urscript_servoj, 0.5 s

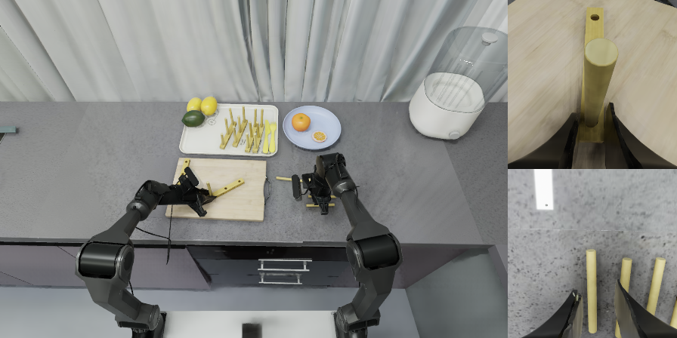R joints 11 100 -83 2 73 -80, 343 -217 51, 8 1 -100, 100 4 8, 24. L joints -5 94 -56 -62 44 95, 363 133 34, 37 -60 -71, -86 -52 -1, 18. Camera -137 -38 942, 56 2 -83, 0 -100 -3
servoj([0.1966, 1.7429, -1.4489, 0.0329, 1.2748, -1.3977]) # right
rq_move(193) # right
servoj([-0.0845, 1.6396, -0.9861, -1.0814, 0.7592, 1.6603]) # left
rq_move(209) # left

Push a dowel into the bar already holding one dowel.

servoj([0.2005, 1.7790, -1.4159, 0.0304, 1.2316, -1.3888]) # right
rq_move(194) # right
servoj([-0.0878, 1.6421, -0.9849, -1.0744, 0.7627, 1.6628]) # left
rq_move(255) # left
